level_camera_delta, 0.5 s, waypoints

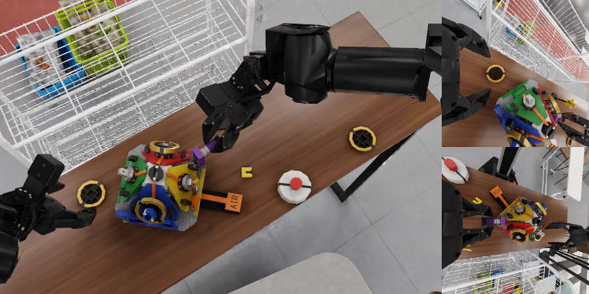R -21 950 369, -41 86 -31, -60 0 80, 21. L -315 999 261, 28 86 42, 82 1 -57, 87. Camera 1089, 0 93 36, 100 0 0

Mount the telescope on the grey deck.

R500498499500500500484 L500500500500499500499
